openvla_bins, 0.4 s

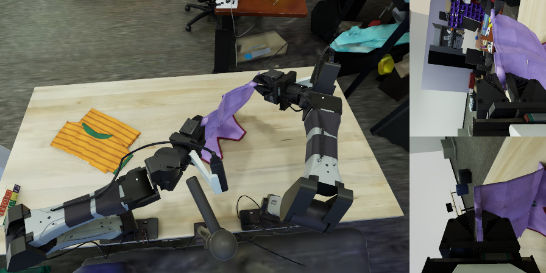R 167 -176 728, -64 -40 65, 24 70 67, 11. L -7 -40 646, 45 -73 51, 17 63 75, 12. Camera 851, -1 -48 -87

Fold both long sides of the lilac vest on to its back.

125 127 126 129 128 129 0 125 126 127 127 127 127 0
